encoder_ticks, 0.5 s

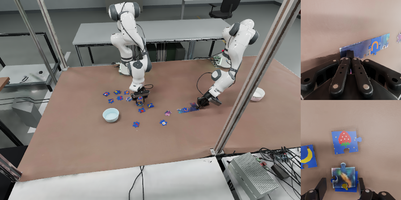R joints 2 19 6 -139 -4 158 1, 479 -445 30, 0 -1 -100, 19 -98 1, 57. L joints -20 56 -22 -87 -29 157 -6, 588 8 16, 1 -57 -82, 1 -82 57, 0. Camera 1492 -486 987, -73 9 -68, 12 99 0
2075,2264,2117,463,2003,3843,2064,57,1817,2683,1801,1058,1722,3832,1979,0

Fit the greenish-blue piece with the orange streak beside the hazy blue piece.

2074,2271,2120,471,2005,3841,2058,57,1816,2692,1800,1066,1722,3832,1980,0
